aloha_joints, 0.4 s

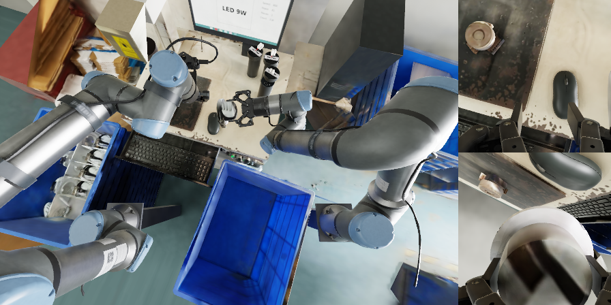R joints -48 -127 -115 33 132 134, 461 6 161, 4 93 -36, -91 -12 -40, 80. L joints -117 -94 -105 -55 99 -25, 466 139 242, 31 2 -95, -2 -100 -3, 48. Camera 102 0 868, 24 0 -97, 0 -100 0
[-2.036, -1.638, -1.833, -0.964, 1.731, -0.433, 0.55, -0.836, -2.216, -1.999, 0.574, 2.296, 2.337, 0.91]

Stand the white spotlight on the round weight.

[-2.068, -1.643, -1.786, -1.014, 1.718, -0.426, 0.55, -0.839, -2.254, -1.995, 0.697, 2.299, 2.419, 0.45]
